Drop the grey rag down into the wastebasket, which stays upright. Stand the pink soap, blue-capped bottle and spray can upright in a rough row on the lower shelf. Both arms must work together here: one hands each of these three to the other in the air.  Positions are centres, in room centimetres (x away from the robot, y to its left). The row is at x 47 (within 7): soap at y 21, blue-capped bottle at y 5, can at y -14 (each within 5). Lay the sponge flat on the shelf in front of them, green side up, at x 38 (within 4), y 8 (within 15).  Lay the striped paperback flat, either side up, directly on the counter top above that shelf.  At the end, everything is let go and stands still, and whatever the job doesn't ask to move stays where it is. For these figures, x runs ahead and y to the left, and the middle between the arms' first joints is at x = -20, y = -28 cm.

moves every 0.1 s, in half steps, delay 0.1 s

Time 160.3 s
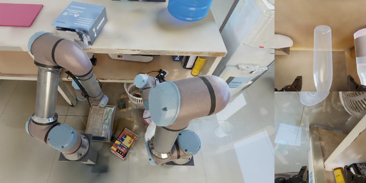C558 R563720395566567533467487594073 L415709455493524597400500493087

R583446665514480475500
R600444663515482471500
R614442656515484467500
R629442644515486460500
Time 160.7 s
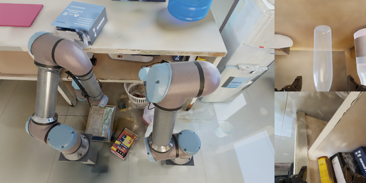C558 R572714416569558543457485589073 L415709455493524597400500493087

R639444627514490456500
R644448606511494455500
R645454585510498453500
R641462563507502455500
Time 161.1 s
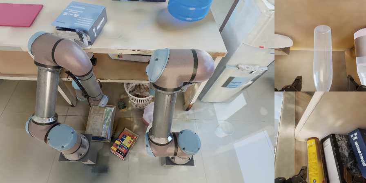C558 R588707432575543550450488586073 L415709455493524597400500493087

R634468544505504456500
R621476527504506460500
R606482516502506465500
R586486506502506471500
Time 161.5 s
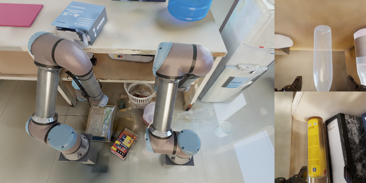C558 R604703439582527550449495586073 L415709455493524597400500493087

R563490502500506478500
R541494502501504487500
R524496502501502491500
R513498501
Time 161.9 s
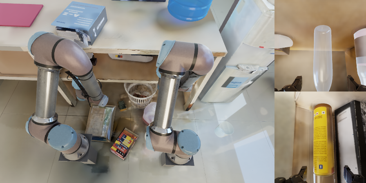C558 R612702439585519549451500587073 L415709455493524597400500493087

R509498501
R505498502
R505500502
hold
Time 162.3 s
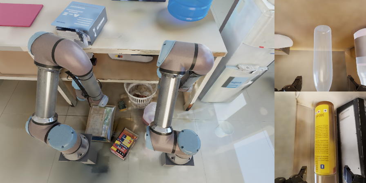C558 R613702439586517548451500587073 L415709455493524597400500493087

hold
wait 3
R506502504
R514504510
R522504513
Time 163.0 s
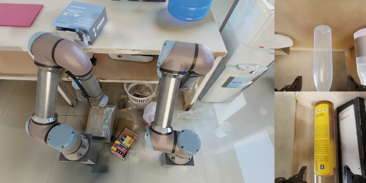C558 R613702439586517549451500587073 L415709455493524597400500493087

R527506515
R527506515
R527506515
R522506513
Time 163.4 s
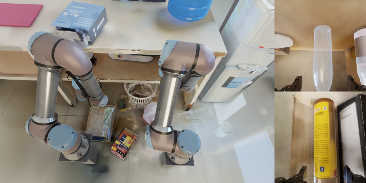C558 R616702441586517549451500587073 L415709455493524597400500493087

R521506511
R519504510
R517504511
R516504509
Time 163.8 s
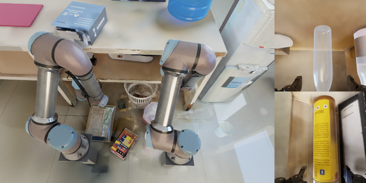C558 R619703442586517549451500587073 L415709455493524597400500493087

R514504510
R514504508
R514504508
R511502507
